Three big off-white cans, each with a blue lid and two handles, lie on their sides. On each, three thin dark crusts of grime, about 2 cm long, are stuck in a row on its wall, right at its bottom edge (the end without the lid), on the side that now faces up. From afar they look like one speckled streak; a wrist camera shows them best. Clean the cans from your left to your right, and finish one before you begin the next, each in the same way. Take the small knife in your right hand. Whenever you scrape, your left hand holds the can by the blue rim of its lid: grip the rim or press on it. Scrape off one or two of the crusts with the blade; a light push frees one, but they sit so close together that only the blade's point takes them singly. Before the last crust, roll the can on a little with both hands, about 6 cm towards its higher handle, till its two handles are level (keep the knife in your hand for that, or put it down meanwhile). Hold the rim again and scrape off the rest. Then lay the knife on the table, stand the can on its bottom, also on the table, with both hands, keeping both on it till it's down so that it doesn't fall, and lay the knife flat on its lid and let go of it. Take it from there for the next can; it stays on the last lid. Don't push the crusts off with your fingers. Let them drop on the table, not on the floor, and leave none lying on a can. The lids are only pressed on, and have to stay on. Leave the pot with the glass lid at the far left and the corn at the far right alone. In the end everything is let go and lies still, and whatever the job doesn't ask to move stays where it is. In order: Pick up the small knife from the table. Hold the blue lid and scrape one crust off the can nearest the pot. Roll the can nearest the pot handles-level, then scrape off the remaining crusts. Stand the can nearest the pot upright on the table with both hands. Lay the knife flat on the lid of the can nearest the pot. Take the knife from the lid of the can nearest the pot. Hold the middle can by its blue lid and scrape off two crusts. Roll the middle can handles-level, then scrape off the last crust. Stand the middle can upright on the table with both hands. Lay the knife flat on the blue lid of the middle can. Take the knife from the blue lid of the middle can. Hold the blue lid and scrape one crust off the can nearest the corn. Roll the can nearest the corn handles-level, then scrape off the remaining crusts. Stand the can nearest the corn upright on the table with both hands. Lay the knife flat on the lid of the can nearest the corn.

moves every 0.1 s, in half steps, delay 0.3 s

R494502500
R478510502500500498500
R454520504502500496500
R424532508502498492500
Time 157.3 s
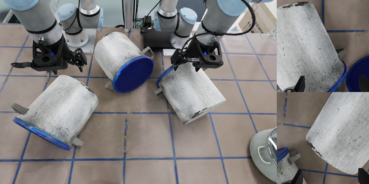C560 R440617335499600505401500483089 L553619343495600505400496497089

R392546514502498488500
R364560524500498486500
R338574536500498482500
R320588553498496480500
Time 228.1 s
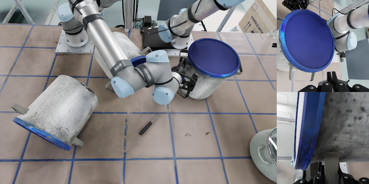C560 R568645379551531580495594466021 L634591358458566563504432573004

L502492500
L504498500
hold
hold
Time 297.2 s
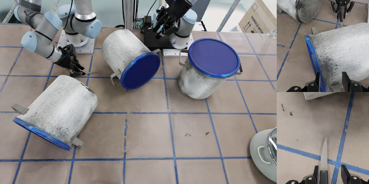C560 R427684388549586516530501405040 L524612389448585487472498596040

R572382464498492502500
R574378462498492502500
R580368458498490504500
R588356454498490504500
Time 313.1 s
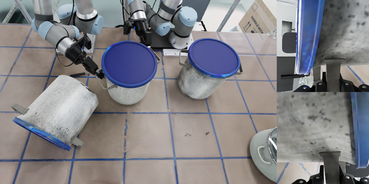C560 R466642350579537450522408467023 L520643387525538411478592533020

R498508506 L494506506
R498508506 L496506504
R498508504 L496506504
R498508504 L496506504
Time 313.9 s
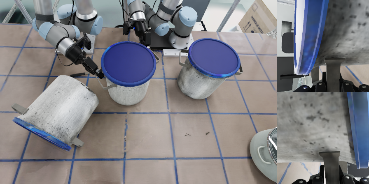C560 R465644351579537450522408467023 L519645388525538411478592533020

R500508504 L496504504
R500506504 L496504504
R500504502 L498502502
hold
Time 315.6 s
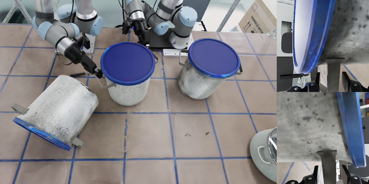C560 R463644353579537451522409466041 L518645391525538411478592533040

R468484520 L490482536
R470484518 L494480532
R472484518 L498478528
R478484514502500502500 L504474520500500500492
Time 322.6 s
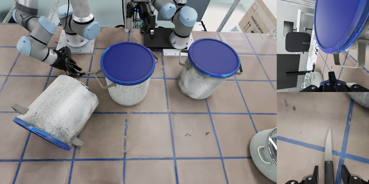C560 R422690390555582517529500404041 L523626399525538411478592533001

R504508502500502500494
R504508502
R504508502
R504508502
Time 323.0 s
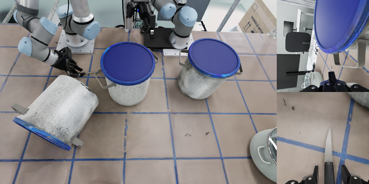C560 R422691390556581517528500404038 L523626399525538411478592533001

R504508502500500500491
R502508502500500500491
R502506502500500498491
R502508500
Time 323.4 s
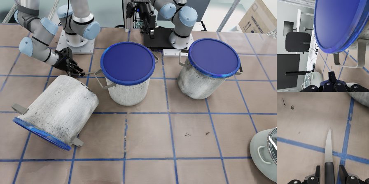C560 R423692390555582516528500404035 L523626399525538411478592533001

R500508500
R500506500
R500506500
R500506500
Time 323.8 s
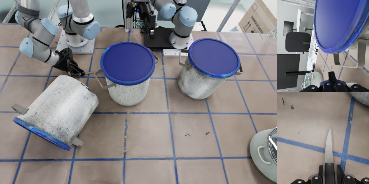C560 R423693390556581516528500404026 L523626399525538411478592533001

R500504500
hold
hold
hold
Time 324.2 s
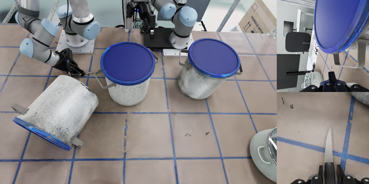C560 R423693390556581516528500404026 L523626399525538411478592533001

R500502502500500500476
R500500502500500500476
R502500502500500500474
hold
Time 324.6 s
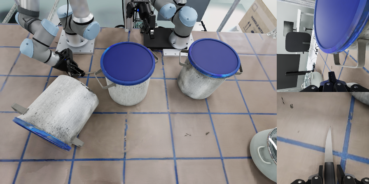C560 R423694390556581516528500404026 L523626399525538411478592533001

R500500500500500500483
R500500500500500500483
R500502498500500500483
hold
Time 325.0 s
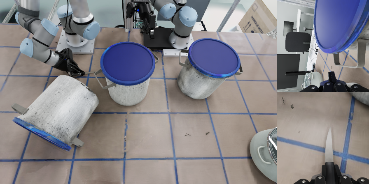C560 R423693391556581516528500404018 L523626399525538411478592533001

hold
hold
hold
hold
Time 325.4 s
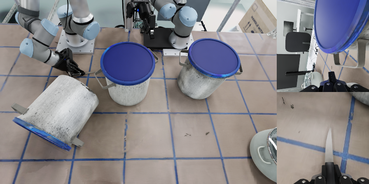C560 R423693391556581516528500404018 L523626399525538411478592533001

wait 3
R500500502
R502498502
hold
R510478504
R518458506
R540424512500502502490
R560396516500504504490
R578374522500504506490
R592362524500506506490
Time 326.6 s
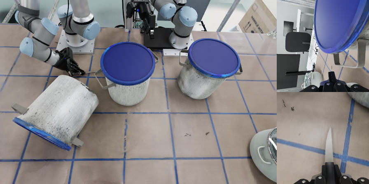C560 R424691391556581516527500404018 L523626399525538411478592533001

R598354528500506506490
R602352528500506506490
R578386524500504504490
R578384524500504504490
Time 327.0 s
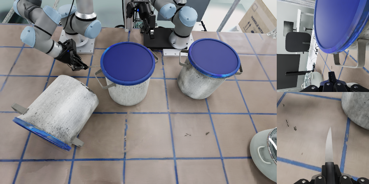C560 R432677393555582515526501403018 L523626399525538411478592533001

R580382524500504504490
R588370526500506506490
R594360526500506506490
R600354528500506506490
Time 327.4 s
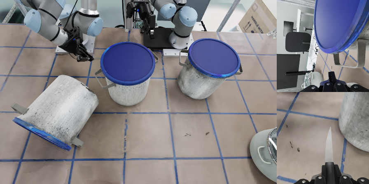C560 R442662395553583514524502403018 L523626399525538411478592533001

R602350530500506506490
R578386524500504504490
R578384524500504504490
R580382524500504504490
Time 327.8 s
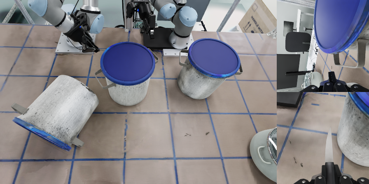C560 R453646398551585513521502402018 L523626399525538411478592533001

R588370524500506506490
R594360526500506506490
R586372524500506506490
R578386522500504504490
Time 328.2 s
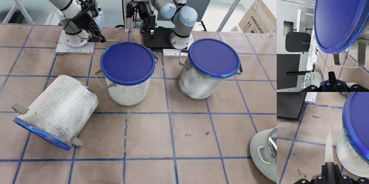C560 R463631401550586512519503402018 L523626399525538411478592533001

R554420516
R534450512
R518472506
R508488504
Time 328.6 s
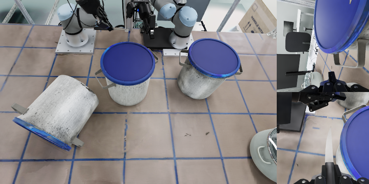C560 R474616403548587511517503402018 L523626399525538411478592533001

R504494502
hold
hold
hold
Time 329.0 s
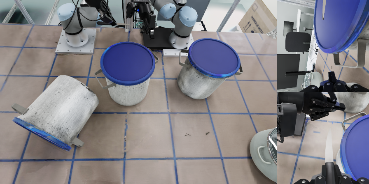C560 R477611404548587511517503401018 L523626399525538411478592533001

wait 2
R504504488
R516512456500504498490
R532522410498510494490
R552536362498514490490
R567552326498518486490
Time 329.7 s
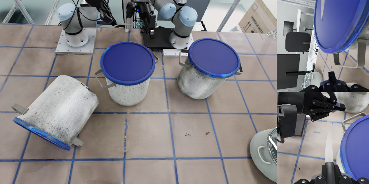C560 R477611404548587511517503401018 L523626399525538411478592533001

R579568308498520484490
R581578310498520484490
R575578330498518484490
R560564370498514488490
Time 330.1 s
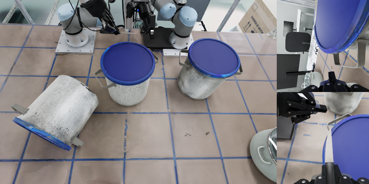C560 R482615390551586508512502401018 L523626399525538411478592533001

R542546414498510492490
R524528450500506494490
R514514474
R506506488
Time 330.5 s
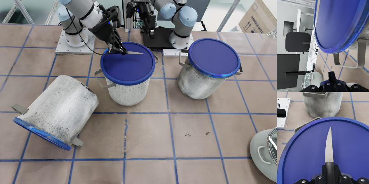C560 R491624370557582503504501400018 L523626399525538411478592533001

R504502494
R502500496
hold
hold
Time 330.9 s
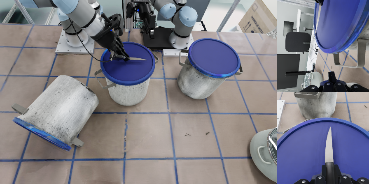C560 R493626365558581502502501400018 L523626399525538411478592533001

hold
hold
hold
R498504504
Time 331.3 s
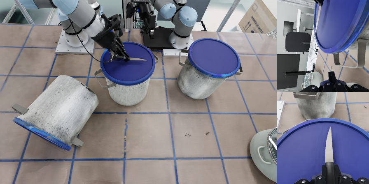C560 R493626365558581502502501400018 L523626399525538411478592533001

R498508506
R498514508
R498518510
R498518508
R498518508
R498516506
R500514504
R500512504
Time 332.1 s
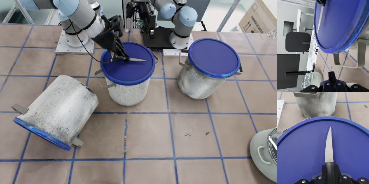C560 R493628366558581502502501400018 L523626399525538411478592533001

R500508502500498502521
R500506502500498502521
R500506502500498502523
R502504502500500500523
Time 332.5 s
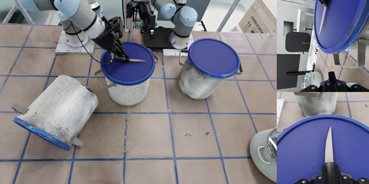C560 R493629366558581502502501400018 L523626399525538411478592533001

R498492502500500500514
R496482502
R490476500
R484470500
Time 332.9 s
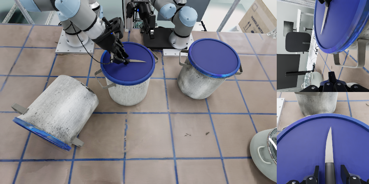C560 R493630366558581502503501400039 L523626399525538411478592533001

R486476498
R488482500
R494488500
R496492500
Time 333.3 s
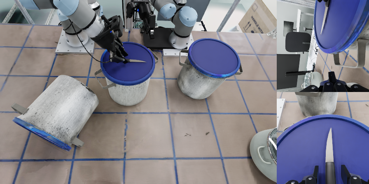C560 R492628366558581502503501400040 L523626399525538411478592533001

R498496500
R498496498
hold
hold
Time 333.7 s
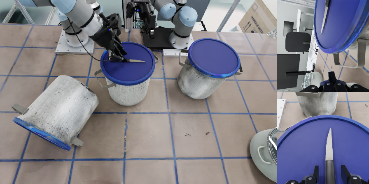C560 R491627366558581502503501400040 L523626399525538411478592533001

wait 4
R504504500
R506506500
R506508500
R508510500
R506510502
R506510502
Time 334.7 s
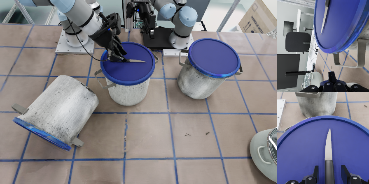C560 R491626366558581502503501400040 L523626399525538411478592533001

R506510502
R506510500
R506510500
R506510500
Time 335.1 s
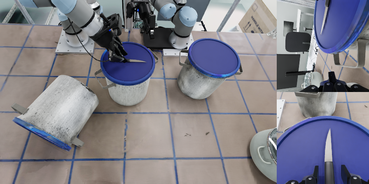C560 R492627366558581502503501400040 L523626399525538411478592533001

R504510500500500500487
R504510502500500500487
R504510502500500500487
R502510502
